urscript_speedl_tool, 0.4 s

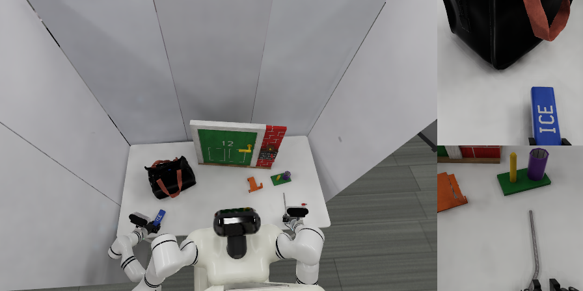R 353 1326 296, 1 87 50, 100 0 -1, 16. L -371 1324 255, 19 87 46, 92 1 -39, 33. Camera 1371, -2 87 49, 100 2 0

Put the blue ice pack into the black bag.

speedl(in_tool([0.000, 0.000, 0.000, 0.00, 0.00, 0.00]), a=5) # right
rq_move(187) # right
speedl(in_tool([0.203, -0.017, -0.144, 0.18, -0.03, 0.84]), a=5) # left
rq_move(255) # left
